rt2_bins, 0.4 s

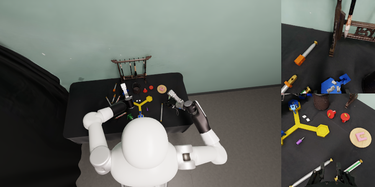R 446 -237 152, 50 50 -71, 71 -71 0, 27. L 597 148 35, 67 23 -71, 33 -94 0, 64. Camera 0 -2 1267, 44 0 -90, -5 -100 -2

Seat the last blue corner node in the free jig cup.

0 128 128 128 128 128 128 158 134 130 121 128 128 128 21
